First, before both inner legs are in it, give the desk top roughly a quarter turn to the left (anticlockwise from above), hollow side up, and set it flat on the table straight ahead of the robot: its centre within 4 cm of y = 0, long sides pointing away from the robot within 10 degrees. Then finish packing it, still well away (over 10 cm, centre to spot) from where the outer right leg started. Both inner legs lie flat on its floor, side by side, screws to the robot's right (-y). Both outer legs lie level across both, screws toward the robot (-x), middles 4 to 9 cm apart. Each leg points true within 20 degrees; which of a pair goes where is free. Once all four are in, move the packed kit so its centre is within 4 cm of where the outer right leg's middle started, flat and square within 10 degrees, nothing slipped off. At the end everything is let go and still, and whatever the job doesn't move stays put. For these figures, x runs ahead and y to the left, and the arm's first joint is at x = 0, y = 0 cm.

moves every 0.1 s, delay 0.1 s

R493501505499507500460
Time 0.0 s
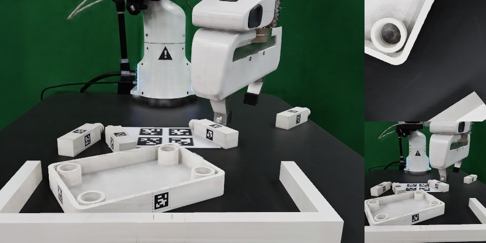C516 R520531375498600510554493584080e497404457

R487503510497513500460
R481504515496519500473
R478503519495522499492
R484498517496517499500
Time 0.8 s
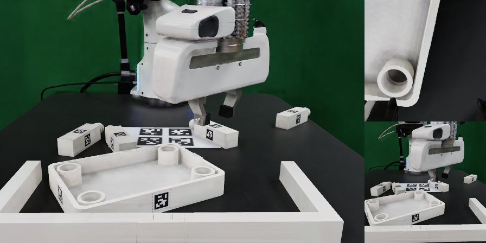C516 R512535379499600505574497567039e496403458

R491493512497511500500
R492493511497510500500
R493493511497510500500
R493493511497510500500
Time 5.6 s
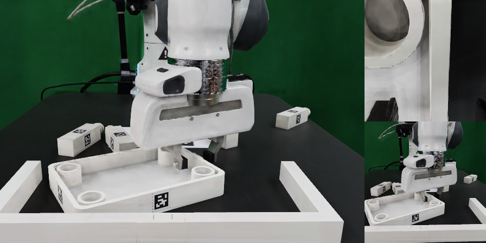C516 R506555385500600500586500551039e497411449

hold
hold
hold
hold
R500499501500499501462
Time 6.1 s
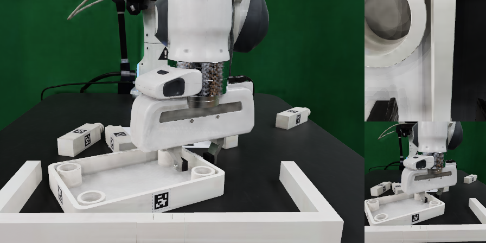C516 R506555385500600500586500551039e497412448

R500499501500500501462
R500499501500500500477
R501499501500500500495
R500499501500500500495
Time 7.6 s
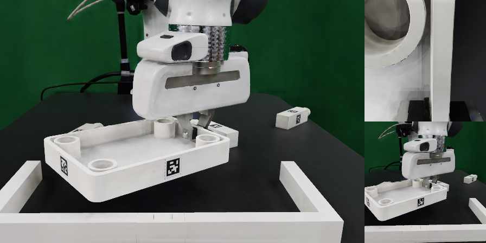C516 R506544386498600501576501565006e495404457

R494489516500472498495
R494489516499472498495
R494489516499472498495
R494490516498472498495
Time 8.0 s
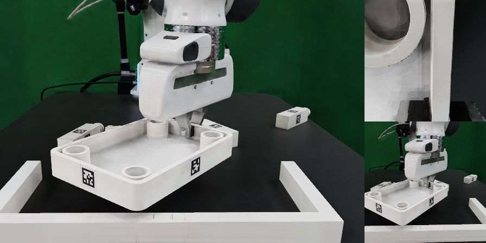C516 R504544390498600502556499583006e493403458

R495490516498472498495
R495490516498472498495
R495490516498473498495
R495490516497473498495
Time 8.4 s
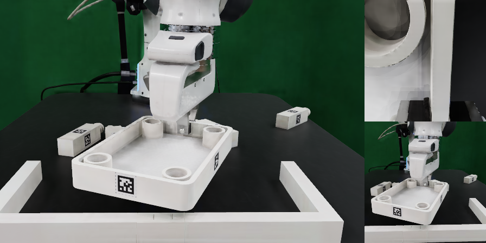C516 R503544393499600502531498595006e490402459

R495491515497472499495
R495491515497472499495
R496493513498476499495
R497494511498479498495
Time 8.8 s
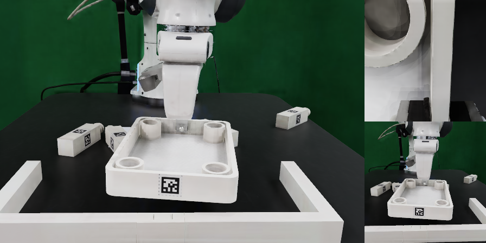C516 R501544396498600502508498600006e489401460

R498496509498486498495
R499499507497492498495
R499503506497495498495
R500507504497497498495
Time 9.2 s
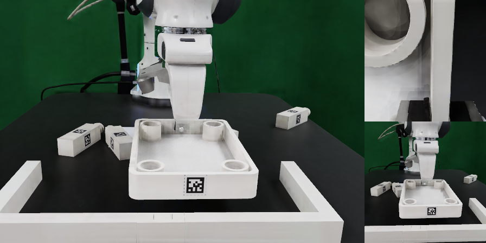C516 R501545399499600502492498600006e487401460

R499512503498498499495
R499516501
R500518500
R502517499
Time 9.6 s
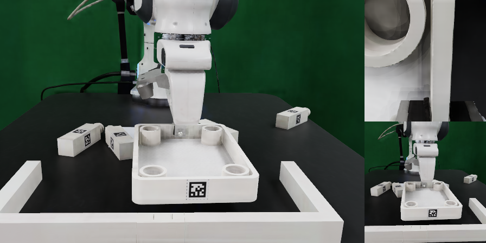C516 R500548400499600502490498600006e487402458

R503515497
R503509495
R502508494
R502507494
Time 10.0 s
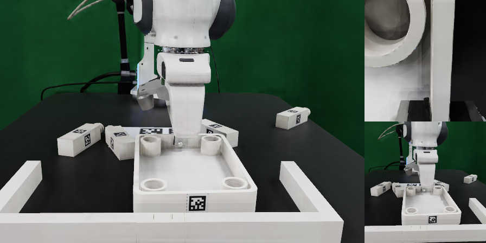C516 R500552401499600502490498599006e488405455

R502508494
R502510495
R502508495
R502505495
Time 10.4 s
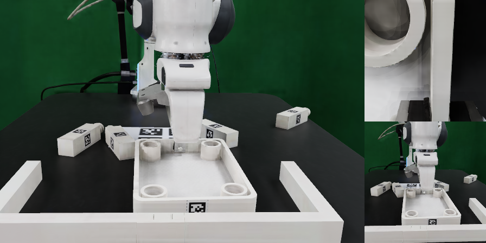C516 R500554401499600502490498599006e488407453

R502503495
R501502496
R501502497
R501502497
R501502497
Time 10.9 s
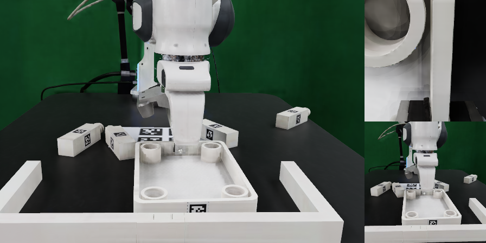C516 R500555400499600501490499599006e488407452

R501501498
R501501498
hold
hold
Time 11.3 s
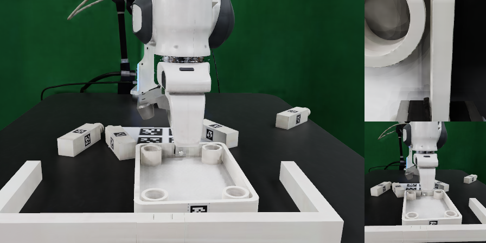C516 R501555400499600500490500600006e488408452

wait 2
R500499500500500500521
R500499500500500500521
R500500501500500500514
hold
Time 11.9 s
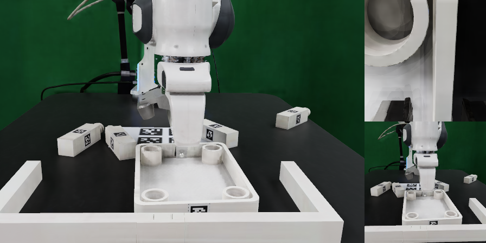C516 R501555399499600500490500600025e488408452

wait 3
R499483505
R499466508
R501460511
R501458516501502500500
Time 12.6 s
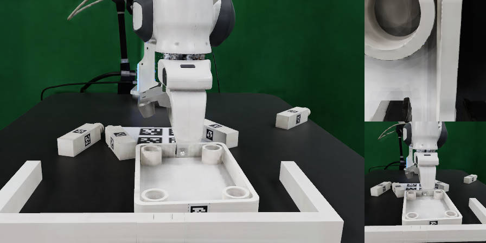C516 R501553399500600499490501599026e488407453

R502464522501510500531
R504471526502517500530
R508478530502522500516
R511482531502524500500
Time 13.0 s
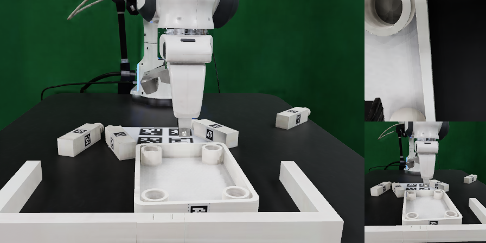C516 R502545402500600498500502600054e488401461

R514484532502525500500
R514484531501525500500
R512484530501526500500
R510484530501526500500
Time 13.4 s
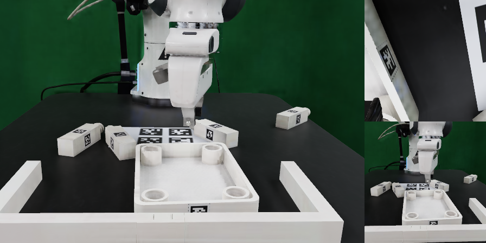C516 R507543409500600500525501597055e491398466

R509484529500526500500
R509484529500526500500
R509484529500526500500
R510484529499526500500
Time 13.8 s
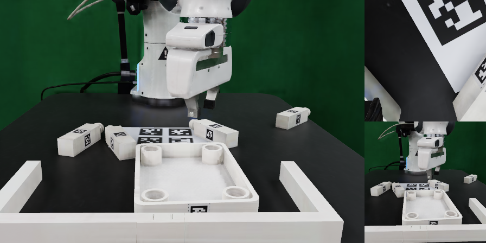C516 R510541414499600501546500589055e494395470

R509484527499524500500
R507485525499522500500
R505486521499518500500
R501488516499513500500
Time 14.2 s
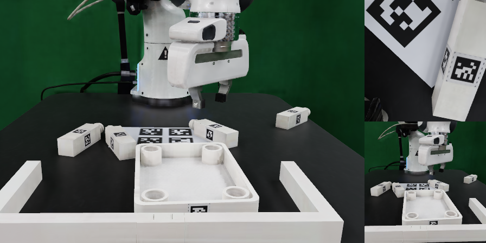C516 R515539421499600501566500575055e496393475

R500490513499511500500
R500490512499510499500
R501491513499510499500
R502490514499510499500
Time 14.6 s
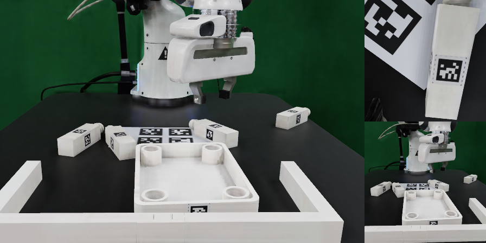C516 R516538424499600501576500565055e496392479

R503490515499511500500
R503490513499509500500
R502491510499505500500
R500491508
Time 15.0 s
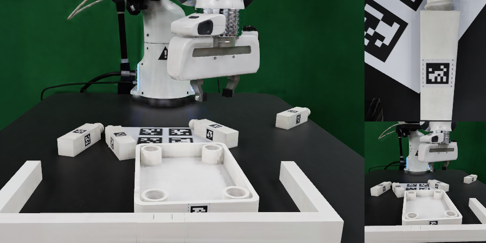C516 R517538426499600501581500558055e497391480

R499492506
R498492506
R498493506
R498493506
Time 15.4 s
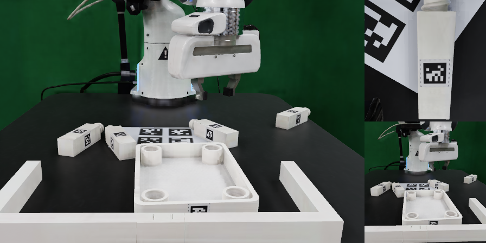C516 R517537427499600500582501558055e497391481

R499494504
R500496503
hold
hold
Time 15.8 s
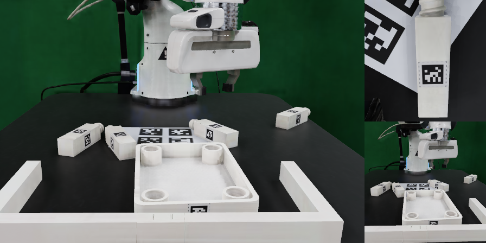C516 R517535428499600499583501556055e496390484

R500502499
R499502498
R500502498
R500502498
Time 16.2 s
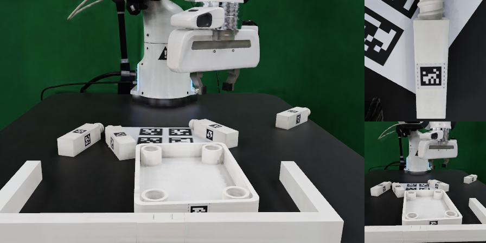C516 R517535428499600500582501557055e496390485

R500502497
R500502497
R500502497
R500502497
R500515498
R500528498
R500527499
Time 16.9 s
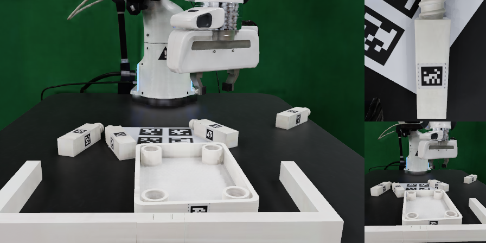C516 R517536428499600500582501558055e496390484

R500533498
R502534498
R504532498
R505525499
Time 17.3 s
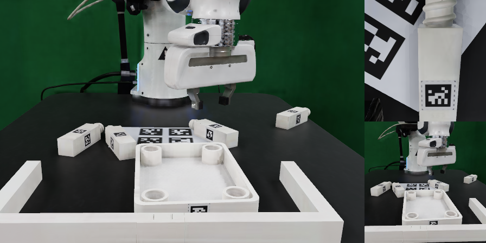C516 R515543428499600501582501558055e497394474

R505522500
R504518500
R503516500
R503514500
